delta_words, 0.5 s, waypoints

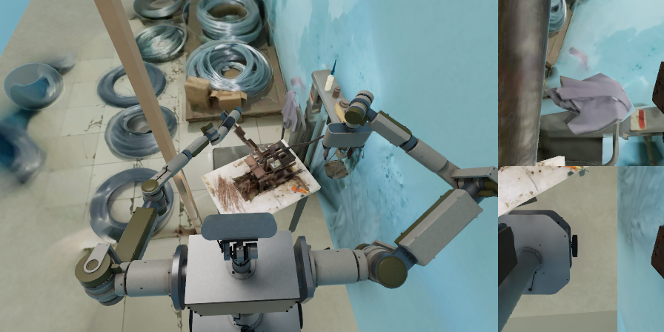R 341 891 626, 0 100 2, 100 0 4, 84. L -73 1116 1044, 24 39 89, 56 -81 20, 84. Camera 1393, 0 84 54, 100 0 0

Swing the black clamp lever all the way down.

L right 26 up 58 near 25 tipaway 2 cw 8 tipleft 13
